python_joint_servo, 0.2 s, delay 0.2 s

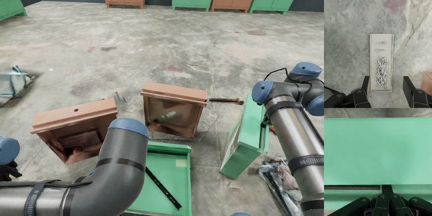R joints -97 -80 -97 -94 90 -71, 398 -480 359, 0 0 -100, 89 -45 0, 0. L joints 0 -65 -121 -84 90 -26, 135 605 258, 0 0 -100, 91 42 0, 48. Camera -77 26 927, 71 -1 -71, 2 -100 3
right.servo_j([-1.685, -1.391, -1.685, -1.636, 1.576, -1.232])
right.gripper.move(0.000)
left.servo_j([-0.006, -1.127, -2.120, -1.462, 1.573, -0.452])
left.gripper.move(0.048)

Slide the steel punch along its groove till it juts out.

right.servo_j([-1.658, -1.320, -1.736, -1.655, 1.576, -1.205])
